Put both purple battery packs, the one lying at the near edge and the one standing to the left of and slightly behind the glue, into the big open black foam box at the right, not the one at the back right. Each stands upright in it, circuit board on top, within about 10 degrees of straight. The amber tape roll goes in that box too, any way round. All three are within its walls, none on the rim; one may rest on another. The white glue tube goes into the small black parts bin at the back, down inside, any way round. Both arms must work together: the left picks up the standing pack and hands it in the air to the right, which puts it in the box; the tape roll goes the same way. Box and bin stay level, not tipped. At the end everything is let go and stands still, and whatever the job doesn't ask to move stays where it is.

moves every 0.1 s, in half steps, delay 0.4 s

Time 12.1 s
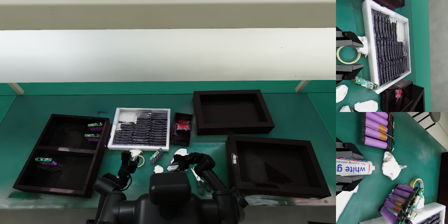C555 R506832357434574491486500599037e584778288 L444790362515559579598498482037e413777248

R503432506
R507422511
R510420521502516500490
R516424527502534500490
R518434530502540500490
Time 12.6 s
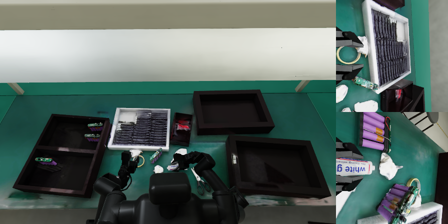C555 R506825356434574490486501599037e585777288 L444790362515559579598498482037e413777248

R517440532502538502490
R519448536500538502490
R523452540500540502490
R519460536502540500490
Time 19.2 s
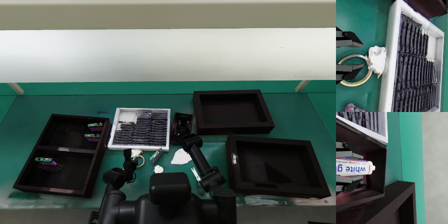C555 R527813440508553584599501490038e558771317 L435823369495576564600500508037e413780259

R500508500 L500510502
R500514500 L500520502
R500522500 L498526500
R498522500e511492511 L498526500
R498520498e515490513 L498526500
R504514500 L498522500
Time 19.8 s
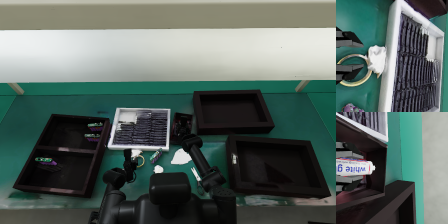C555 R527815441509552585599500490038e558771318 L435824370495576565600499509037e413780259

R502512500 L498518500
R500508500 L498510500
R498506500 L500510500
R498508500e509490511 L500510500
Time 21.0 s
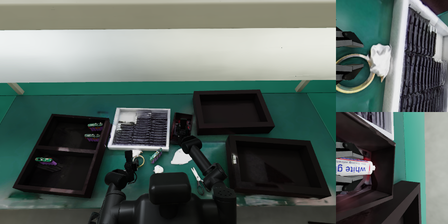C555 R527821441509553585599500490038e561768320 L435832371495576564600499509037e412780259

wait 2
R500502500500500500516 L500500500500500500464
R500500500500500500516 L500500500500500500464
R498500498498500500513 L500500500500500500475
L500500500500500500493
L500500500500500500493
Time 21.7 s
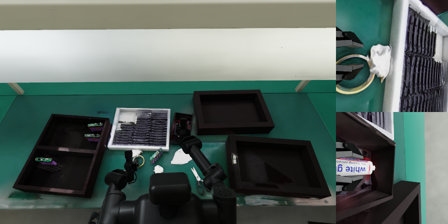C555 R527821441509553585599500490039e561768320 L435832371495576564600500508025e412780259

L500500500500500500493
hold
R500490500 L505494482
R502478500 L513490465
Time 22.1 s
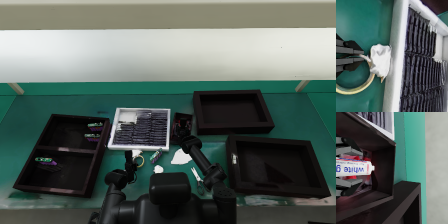C555 R527821440508553584600500490052e561768321 L435832371495576564600500508009e412780258

R504470502 L510470473
R506470502 L507454491
R502450496 L502430504
R500430494e540488507 L505420506
R497422486e542488505 L509416511504510500493
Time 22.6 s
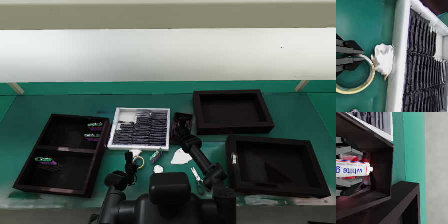C555 R526818440508554584600500490052e562768321 L437830366495577564600500508009e413780256

R494426479 L513422513502520500493
R484434471 L515430513502522500493
R487442465 L517434517504522500493e454484548
R485454459 L521444516504524500493e440474549
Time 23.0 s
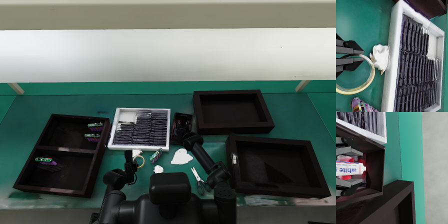C555 R527806439509554584599500489052e567767321 L438817366497577564600499505009e413780259

R486460457 L521452514502524502493
R487470461 L523464510500524500493
R491476467e517500493 L519468512502524500493e441462539
R497488482e514496497 L509482507502514502493e448466522
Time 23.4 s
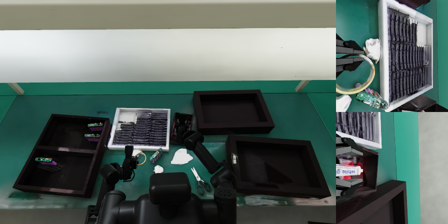C555 R523793432509553584599500490052e571767320 L442804368508576564599499489009e408779268

R499498494 L502496502
L504502498
hold
hold
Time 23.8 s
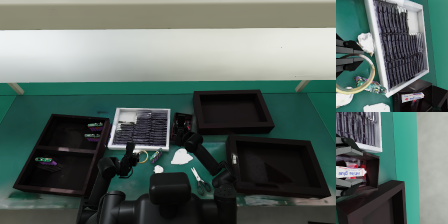C555 R521788425508553584600500490052e573767318 L446798370516576563597500474009e400774274

hold
R496490502502498500500e504496502
R476466502506488500500e513482515
R450432502508476503500e527462532
R430404494510466501500e538440545
R423390480510458499500e548422550
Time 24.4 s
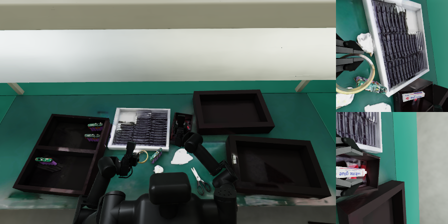C555 R520788425508553584600500490052e575766319 L446798370517576562597500474009e398773275

R423396458506452497500e556406549
R439412439501452490500e561394543
R458432424495454488500e562386531
R481452414491460485500e563384517
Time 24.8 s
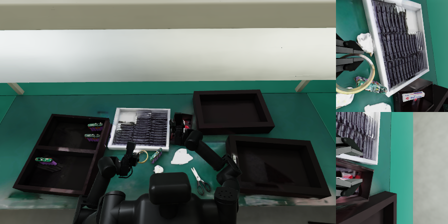C555 R507773423488549586599502513052e581756325 L446798370517576562597500474009e398773275

R505472410485468485500e562388503
R520484409481474486500e555398491
R529490418483480489500e550412482
R532496428485486491500e540428479
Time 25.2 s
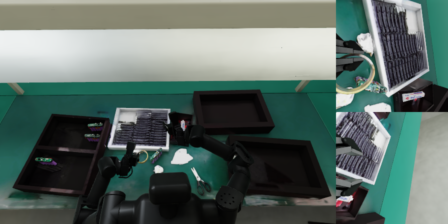C555 R497760407464555575590498544052e593736331 L446798370517576562597500474009e398773275

R527498446487492493500e530448480
R517498467490496497500e517470487
R507498487e506488495
R504500496
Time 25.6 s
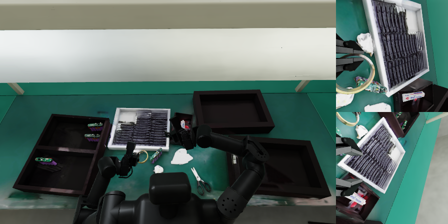C555 R502759390458568561582499558052e602719330 L446798370517576562597500474009e398773275

hold
hold
hold
hold
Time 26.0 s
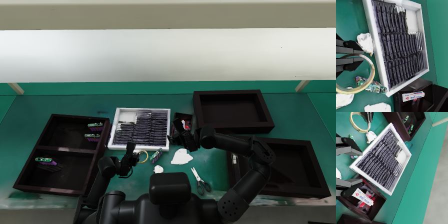C555 R504758386458571557581500559052e605714328 L446798370517576562597500474009e398773276

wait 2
L512492505500502500493
L523484512500504500493
L552466524500512498493e488482569
L571452534500516498493e484470595
L583442543500520502493
L591438546500522502493
L592434548502522500493e518454618
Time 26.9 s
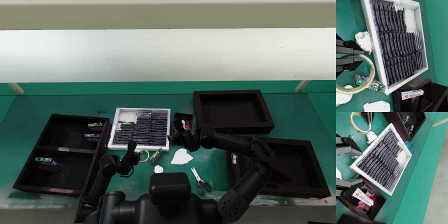C555 R504758386458571557581501559052e606714328 L452795371520576561596499471009e399772283

L591434546502520500493e515444610
L585436543502520502493
L587438541502520500493
L572436530502516500493e525438580
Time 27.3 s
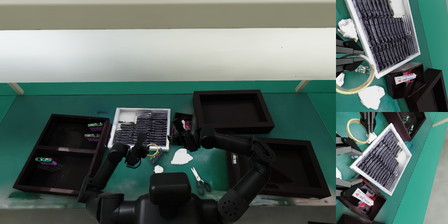C555 R504758386458571557581501559052e606714328 L469784379528577558591499458009e401766303

L557434517502512502493e509428567
L532436505502506502493
L519442494
L509458491
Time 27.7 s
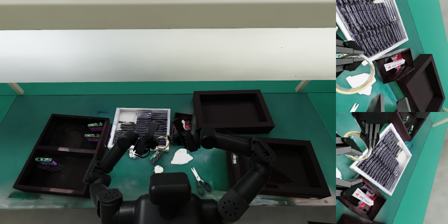C555 R504758386458571557581501559052e606714328 L486772386536576554584498446009e406756321

L506470495e481454514
L504486496e479464508
L498494500
hold
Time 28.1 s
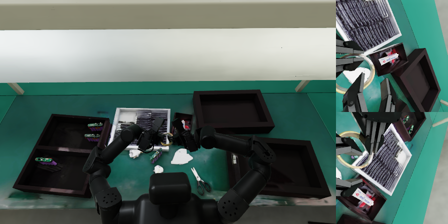C555 R504758386458571557581501559052e606714328 L490760386536576553583499444009e406746329

hold
hold
R500500500500500500460
R500500500500500500460
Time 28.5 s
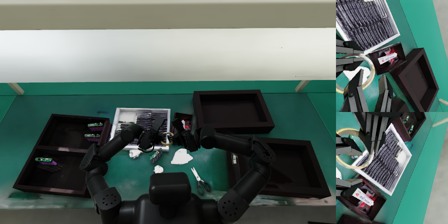C555 R504758386458571557581501559052e606714328 L491759385536576553583499444009e404742330

R500500500500500500460
R500500500500500500478
R502500504502500498487
R502500504502500498487
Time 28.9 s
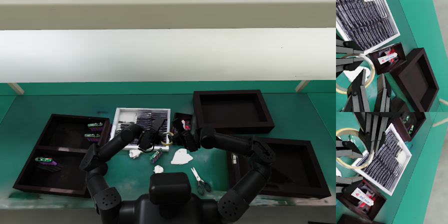C555 R504758386458571557581501559022e606714328 L491759385536576553583499444009e404742330

R502500504502500498487
R502500504
R502500504
R502500504
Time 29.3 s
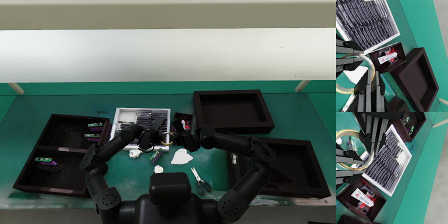C555 R504758385458571556580501560014e605714328 L491759385537576553583499444009e404742330

R502500504
R502498504
R502498502
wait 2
L500500500500500502537
L500500500500500500537
R500500500498500502489 L500502502500500500529
R498500498498500502491 L500502502500500500510
R500500500500500500491
R498500498500500500491
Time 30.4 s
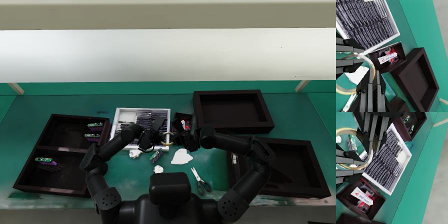C555 R504758386459571557581499559011e605714328 L491759385536576553583500444035e404742330

hold
hold
L495484488
L488466477
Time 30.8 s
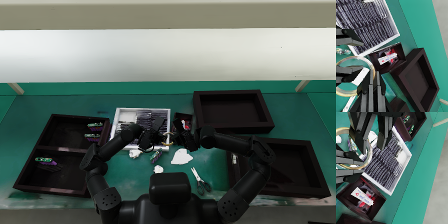C555 R504758386459571557581500559011e605714328 L490759385536576554583500444044e404742330

L480446470
L477440466e451434492
L478444470e449428490
L478452476
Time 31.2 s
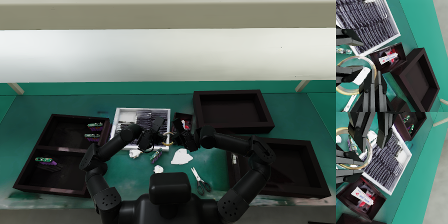C555 R504758386458571557581500559011e605714328 L489756383536577553583500444044e402739330

L489474485
L496490496
hold
hold
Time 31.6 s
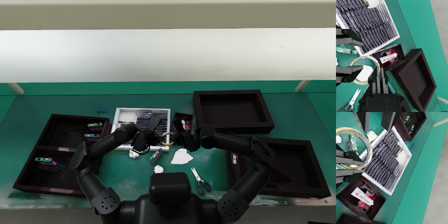C555 R504758386458571557581500559011e605714328 L485746377536577553583500444044e396730329

R507504507500502502491e504502496
R526514522498508506491e515508485
R560530545493516509491e529514470
R597548564491526513491e542518453
R634562575493532515491e551520436
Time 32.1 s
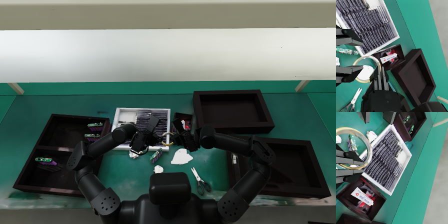C555 R504758386458570557580500559011e607714326 L485745376536577553583500444044e395729328

R670578574495534516491e557520422
R705588563495538514491e558516408
R739594544497538510491e554508400
R764596516500536504491e551498392
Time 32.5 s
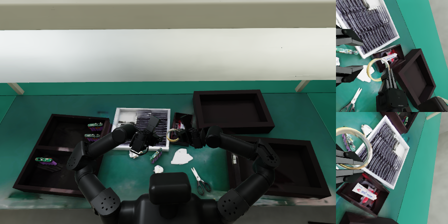C555 R520765397459568560587511547011e613717318 L485745376536577553583500444044e395728328

R782592483500532498491e543488389
R783580449499528492491e533480390
R778564419499524486491e525470394
R758544395497518482491e516462401
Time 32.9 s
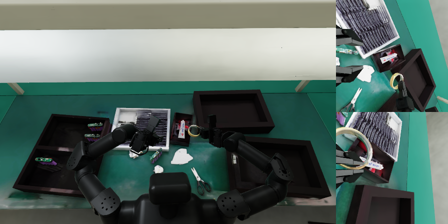C555 R564781407468565569595520526011e623718300 L485745376536577553583500444044e395728328

R729530380496512480491e507458410
R695514380494508481491e502458426
R654506388493506483491e499462442
R612498411493504485491e497470458
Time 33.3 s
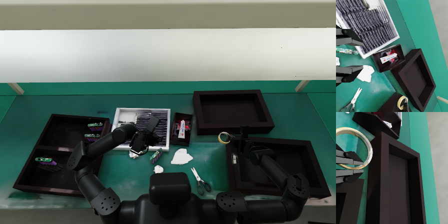C555 R617793394483566573599512512010e629713280 L485744376536576553583500444044e395728328

R565500443495502492491e498482474
R530500476e499494490
R511502493
R506500497
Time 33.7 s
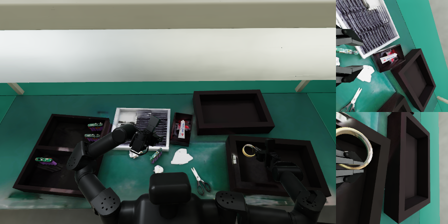C555 R648794373493570571600501509011e629707268 L485744376536576553583500444044e395728328

R504500496
R504500496
R504500496
R504500498
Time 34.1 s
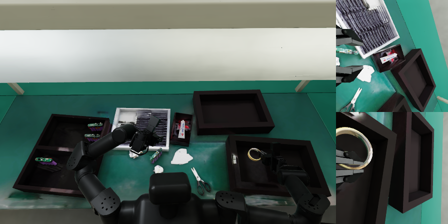C555 R651794370494571571600500508010e629705266 L485744376536576553583500444044e394728328

R504498498
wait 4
L500508502e498500498
L498530506498496502500e493500493
L493560509498492504500e487502489
L489588511496492506500e481502482
L481612510495492508500e476502478
L473626508497492508500e472500474
L468634497500496506500e469500467
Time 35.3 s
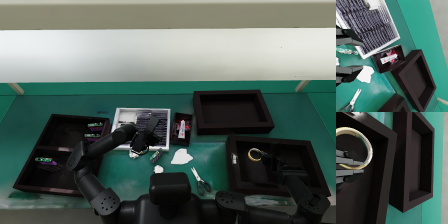C555 R651794370494571570600500508011e629705265 L484749378534577554585500447044e393728327

L465636487e467500463
L464632475498504502500e469502461
L465620463500508500500e469502461
L468606451500510500500e471500461
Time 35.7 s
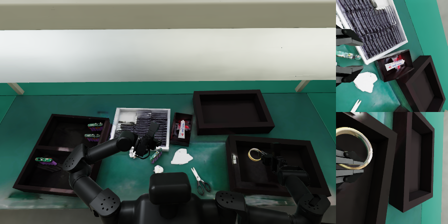C555 R651794370494571571600500508010e629705265 L480772381529578556587503451044e388729322

L475590444498512498500e475500464
L482572446496514496500e479500468
L486552455496512496500e484500475
L492532471498506498500e491500485
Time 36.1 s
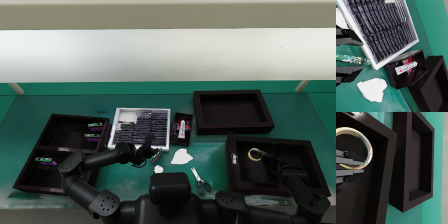C555 R651794370494571571600500508011e629705265 L473795375532577556585503447044e382729314

L497514486e496500496
L500504494
hold
hold
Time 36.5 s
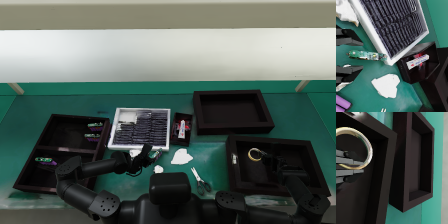C555 R651794370494571571600500508010e629705265 L471806367538576552581500441044e378729309

hold
R500532502e503514516
R502602504500500502491e504548550
R494662496e502576578
R491646483494498500491e497568566
R495576484e498534530
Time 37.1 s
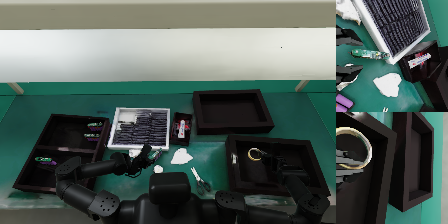C555 R652795371495570572600499508010e629708268 L471806366538576552581500441044e378728309

R501522490
R500504498
hold
R498504498
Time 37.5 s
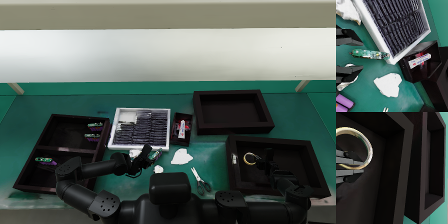C555 R651818370494571571600500509010e629716277 L471806366538576552581500441044e378729309

R498504498
R498504498
R498504498
R498504498
R498504498
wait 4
R500506500 L498508504500506500517
R500512500 L495516508500512500517
R498516500 L491524511500510502511
R500516498 L493524509500508502500
R500516498 L501524506
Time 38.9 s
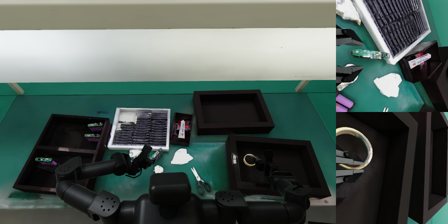C555 R651819370494571571600500509010e629717278 L472806366540576551579499439049e378729309

R500516498 L502526504
R498516500 L506524502
R500512500 L504522502
R500510500 L504518502
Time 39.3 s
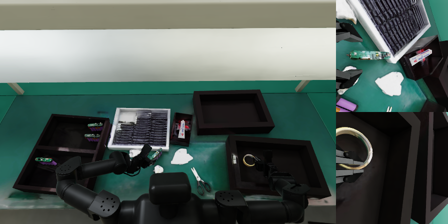C555 R651822370494571571600500508010e629719280 L471810368543576549576500435060e379729309

R500506498 L500512502
R498506498 L502510502
R498506500 L502512502
R498508500 L502514500
